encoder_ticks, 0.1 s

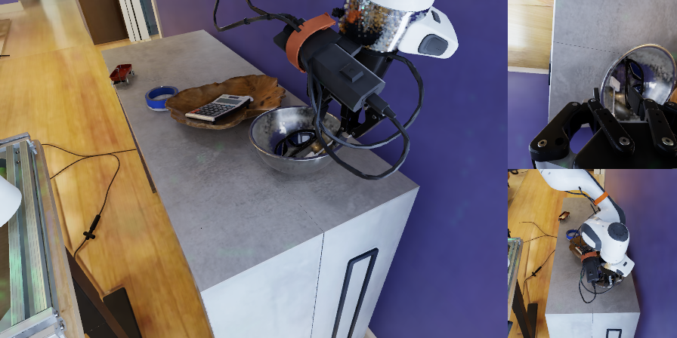R joints -1 30 -28 -112 35 124 -55, 527 -217 143, -3 30 -95, -7 95 30, 46. Camera 206 -532 432, 38 67 -64, 84 -53 -6
2035,2386,1727,775,2450,3461,1418,46

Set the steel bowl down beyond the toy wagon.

2005,2432,1744,837,2472,3427,1401,46
